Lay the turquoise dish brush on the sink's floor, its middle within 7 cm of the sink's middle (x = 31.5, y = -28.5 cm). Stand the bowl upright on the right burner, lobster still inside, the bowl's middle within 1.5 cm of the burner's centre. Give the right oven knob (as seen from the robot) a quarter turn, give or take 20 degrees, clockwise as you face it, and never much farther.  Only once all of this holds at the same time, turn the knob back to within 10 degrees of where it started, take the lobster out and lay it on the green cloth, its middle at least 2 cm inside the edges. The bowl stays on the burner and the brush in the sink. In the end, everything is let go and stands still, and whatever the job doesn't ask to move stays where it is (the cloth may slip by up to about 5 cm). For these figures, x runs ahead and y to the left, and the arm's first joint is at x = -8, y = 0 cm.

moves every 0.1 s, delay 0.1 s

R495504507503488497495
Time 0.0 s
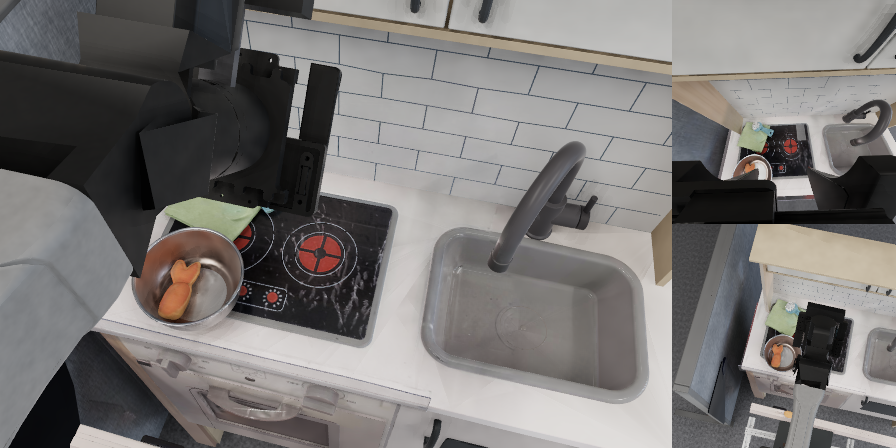C556 R483591324517569571597501476074

R489509513507476495495
R483525516509461492489
R479544513508451490493
R478558513506446489485
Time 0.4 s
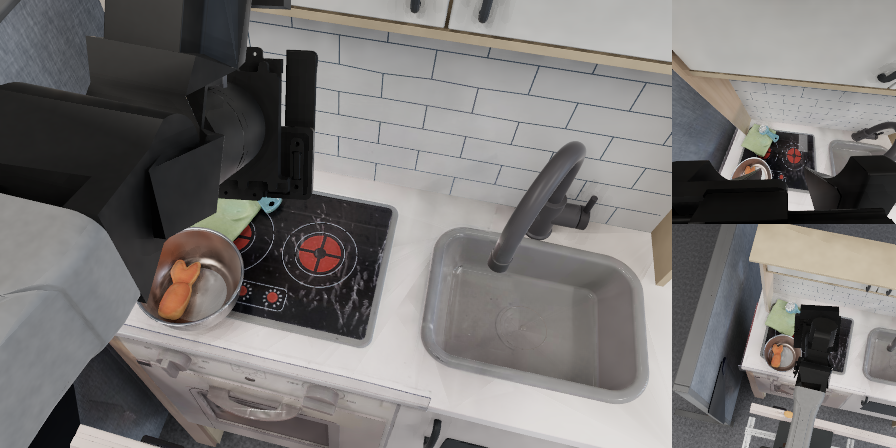C556 R480595327501562578600496502055

R477562515507444488495
R478565525506444489488
R479572529505446490500
R482569538503455493494
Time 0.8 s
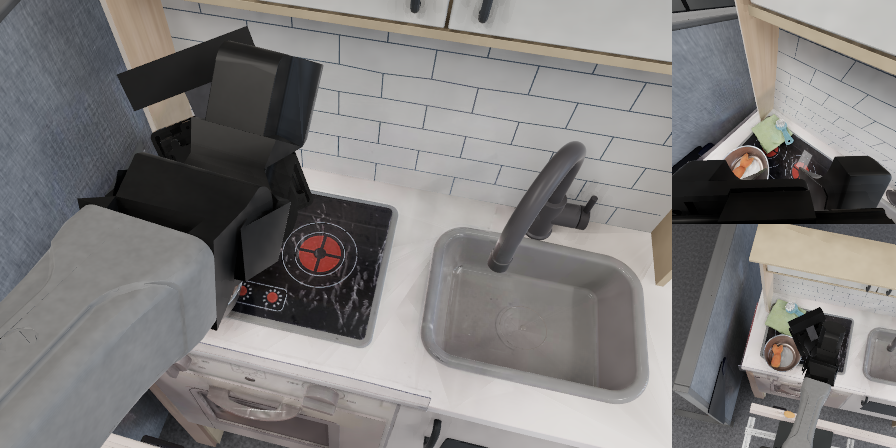C556 R475613334468561572585486550039

R486561544502463496500
R492540549503474497500
R496523551505482498500
R495514542504488499500
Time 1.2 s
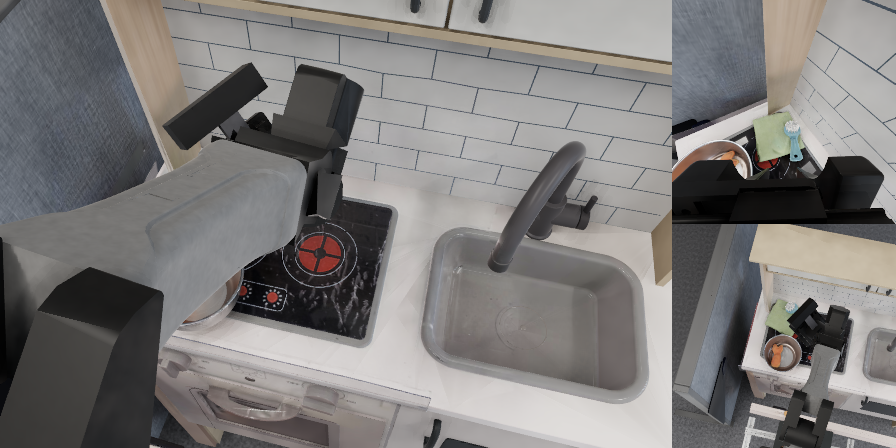C556 R475629348452564560568484572042

R495514534502492500500
R495515518499494501500
R493516505498496502500
R492515498497496502500
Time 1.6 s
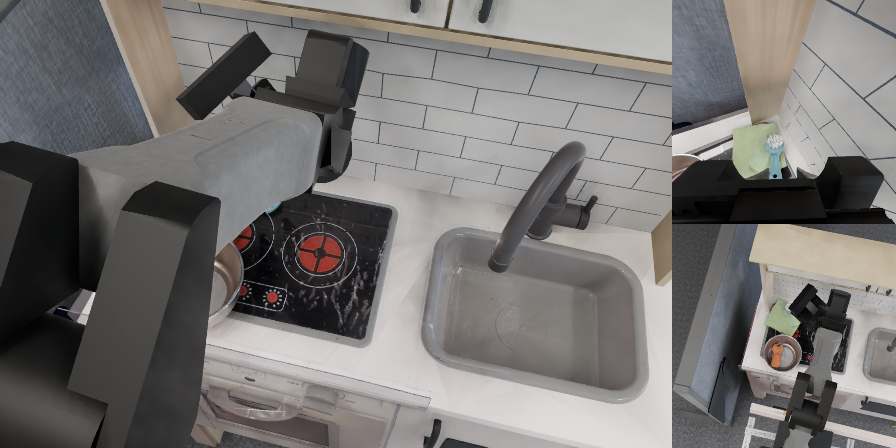C556 R476629357450562561564480574042

R492515496497497502500
R492515496496497502500
R492515496496497502500
R493515496496497502500
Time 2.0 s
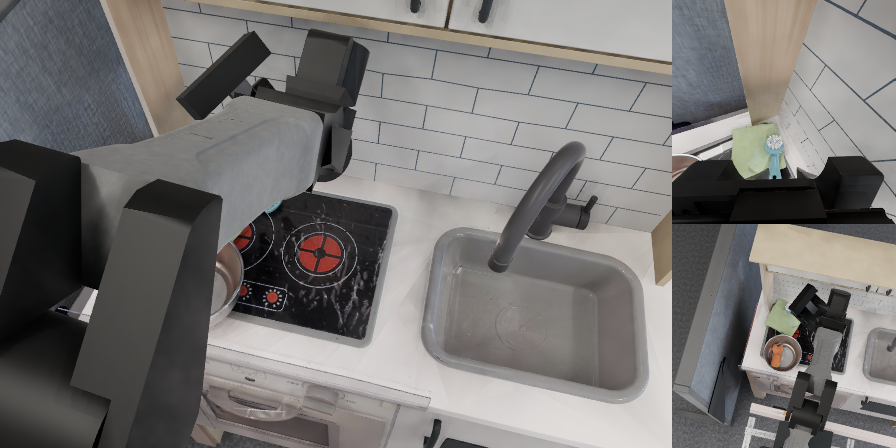C556 R476630357449562560564480574042

R494512496497498502500
R497506497
R498502497
R499502497
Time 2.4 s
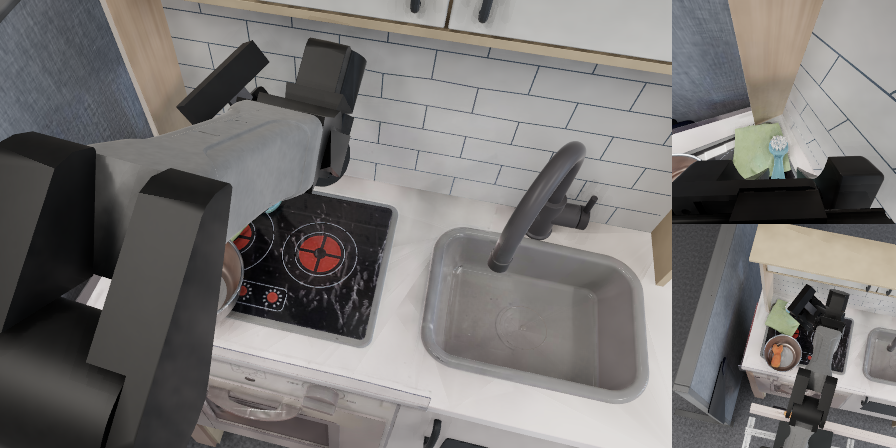C556 R474632357447562558562482576042

R499502497
R500502497
R500502497
R500502497
R500502497
R500502497
R500502497
R500502497
R498510500497500501500
R497518503496499501500
R495524504495499501500
R494524507495498501500
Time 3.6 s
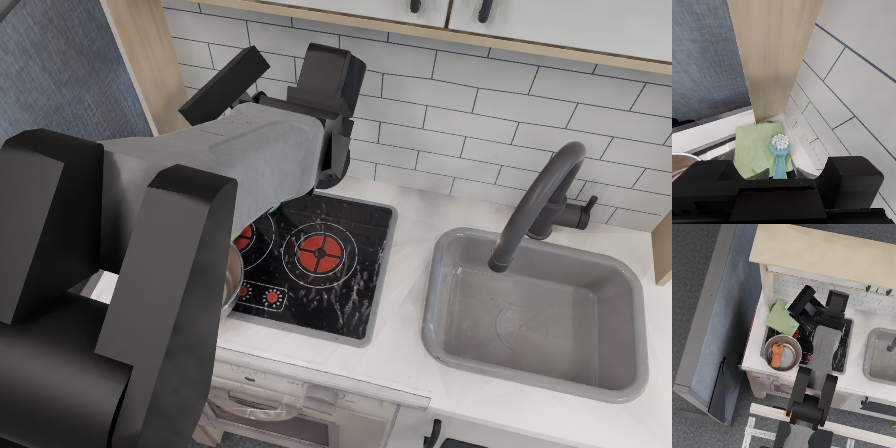C556 R473637356446564555562486577042

R495516510497498501500
R497510513499499500500
R500504512
R500504508
